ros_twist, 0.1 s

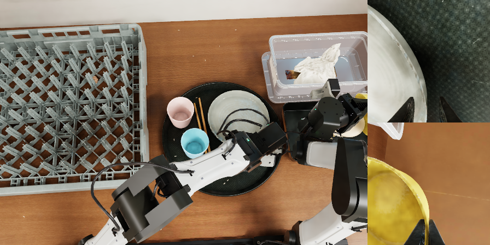R 339 -464 160, 34 -94 -4, 14 1 99, 5. L 280 -135 33, 41 -7 -91, -89 19 -41, 23. Camera 28 28 885, 37 -1 -93, -5 -100 0

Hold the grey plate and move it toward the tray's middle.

right_twist: {linear: {x: 0.000, y: 0.000, z: 0.000}, angular: {x: 0.00, y: -0.02, z: 0.02}}
right_gripper: {position: 0.000}
left_twist: {linear: {x: 0.000, y: 0.000, z: 0.000}, angular: {x: 0.00, y: 0.00, z: 0.00}}
left_gripper: {position: 0.022}
